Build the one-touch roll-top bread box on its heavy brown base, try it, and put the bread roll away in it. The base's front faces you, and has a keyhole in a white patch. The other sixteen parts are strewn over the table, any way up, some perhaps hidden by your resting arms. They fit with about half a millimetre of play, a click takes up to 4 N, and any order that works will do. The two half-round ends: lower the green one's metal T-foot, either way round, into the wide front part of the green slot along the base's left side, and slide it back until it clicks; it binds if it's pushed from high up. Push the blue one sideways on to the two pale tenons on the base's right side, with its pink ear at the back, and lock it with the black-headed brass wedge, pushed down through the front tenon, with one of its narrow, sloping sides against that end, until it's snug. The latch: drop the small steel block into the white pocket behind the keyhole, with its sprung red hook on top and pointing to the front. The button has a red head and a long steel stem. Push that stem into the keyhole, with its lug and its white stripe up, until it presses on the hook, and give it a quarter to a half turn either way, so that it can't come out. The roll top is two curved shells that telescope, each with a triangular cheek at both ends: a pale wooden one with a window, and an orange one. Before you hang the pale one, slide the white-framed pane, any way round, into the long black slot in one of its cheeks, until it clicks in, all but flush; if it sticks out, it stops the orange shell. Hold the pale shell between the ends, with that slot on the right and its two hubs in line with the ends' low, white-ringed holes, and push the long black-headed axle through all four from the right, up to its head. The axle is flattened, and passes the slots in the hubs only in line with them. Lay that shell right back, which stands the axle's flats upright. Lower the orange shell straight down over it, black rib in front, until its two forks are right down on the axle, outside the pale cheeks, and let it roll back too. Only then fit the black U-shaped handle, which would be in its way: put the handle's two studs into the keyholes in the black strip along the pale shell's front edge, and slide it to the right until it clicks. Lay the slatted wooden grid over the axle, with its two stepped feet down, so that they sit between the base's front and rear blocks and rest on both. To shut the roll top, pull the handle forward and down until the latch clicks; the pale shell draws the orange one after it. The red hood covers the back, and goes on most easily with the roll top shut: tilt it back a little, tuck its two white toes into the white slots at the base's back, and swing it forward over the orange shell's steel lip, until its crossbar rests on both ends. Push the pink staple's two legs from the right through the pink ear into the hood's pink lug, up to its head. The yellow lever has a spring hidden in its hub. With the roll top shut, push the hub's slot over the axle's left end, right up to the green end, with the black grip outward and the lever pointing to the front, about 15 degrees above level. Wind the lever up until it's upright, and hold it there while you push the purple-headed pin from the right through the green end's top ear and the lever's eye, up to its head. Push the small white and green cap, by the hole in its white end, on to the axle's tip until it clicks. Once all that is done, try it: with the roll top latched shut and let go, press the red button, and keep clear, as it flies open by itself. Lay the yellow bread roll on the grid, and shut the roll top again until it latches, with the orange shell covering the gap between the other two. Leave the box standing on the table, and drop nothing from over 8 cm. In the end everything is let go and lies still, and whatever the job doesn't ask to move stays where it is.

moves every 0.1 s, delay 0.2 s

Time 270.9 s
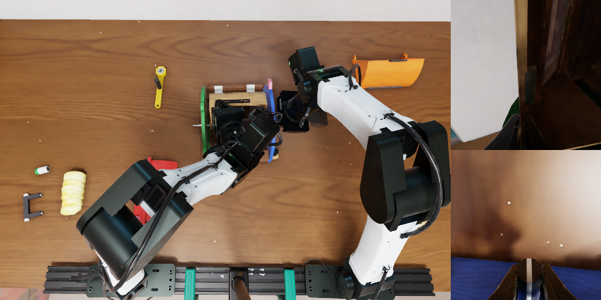C571 R536689333476596510503511401016 L495668338469532589502594466003

R497501502
R498501501
R498501501
R498501501
R498501501
R498501501
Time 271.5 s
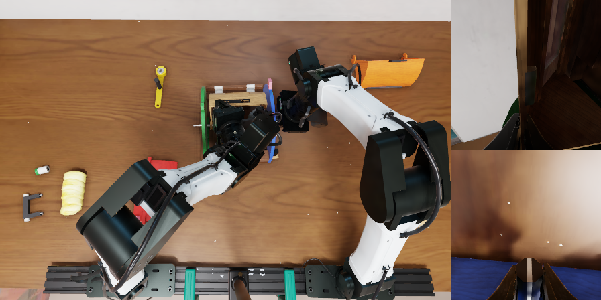C571 R536689333476597509503510401016 L495668338469532589502594466003

R498501501
R498501501
R500501501 L497500501500499501498
R502501501500500500490 L495501501499499501498
R502500501 L494501502
R502501501 L494501502498499501498
R502501501 L496501501
R502501501 L496501501
R502500501 L496501501
R502501501 L496501501
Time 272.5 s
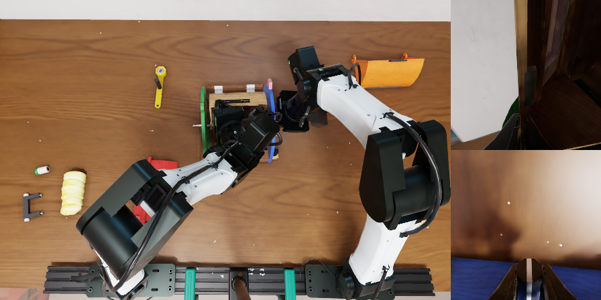C571 R536689333476597509503510401016 L495668338469533589502594466003

R502501501 L496501501
R502501501 L496501501
R502500501 L496501501
R502500501 L496501501
